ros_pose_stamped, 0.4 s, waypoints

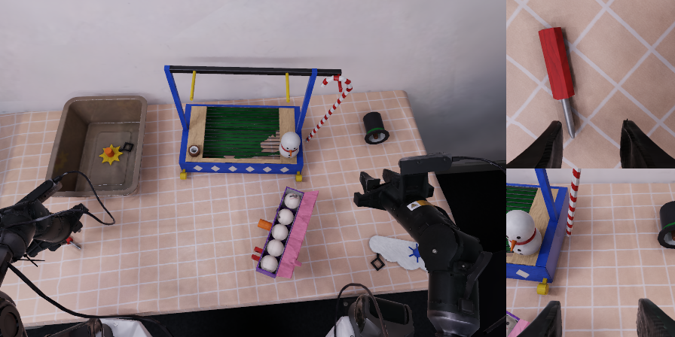R 250 -306 263, 77 6 -63, 6 -100 -2, 39. L 241 382 66, 15 11 -98, 68 -73 2, 33. Camera 4 -29 856, 43 -5 -90, -8 -100 2
right_pose: {position: {x: 0.2499, y: -0.3055, z: 0.2631}, orientation: {x: -0.903, y: -0.023, z: -0.428, w: 0.025}}
right_gripper: {position: 0.0394}
left_pose: {position: {x: 0.2410, y: 0.3825, z: 0.0663}, orientation: {x: -0.926, y: -0.366, z: -0.091, w: 0.024}}
left_gripper: {position: 0.0328}

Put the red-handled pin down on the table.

right_pose: {position: {x: 0.2500, y: -0.3057, z: 0.2629}, orientation: {x: -0.903, y: -0.023, z: -0.427, w: 0.024}}
right_gripper: {position: 0.0402}
left_pose: {position: {x: 0.2419, y: 0.4158, z: 0.0639}, orientation: {x: -0.896, y: -0.432, z: -0.093, w: 0.046}}
left_gripper: {position: 0.0320}
